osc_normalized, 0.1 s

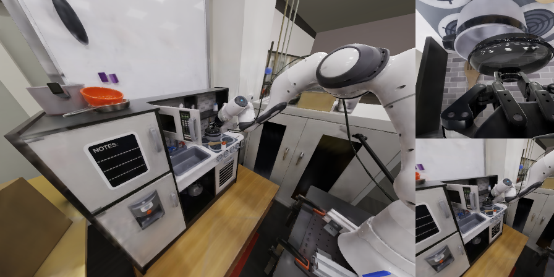R 826 -111 118, 75 -10 -65, 13 99 0, 31. Camera 227 451 464, 67 -57 -48, -67 -74 -4

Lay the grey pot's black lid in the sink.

[-0.039, 0.083, 0.005, -0.001, 0.015, 0.030, 0.99]
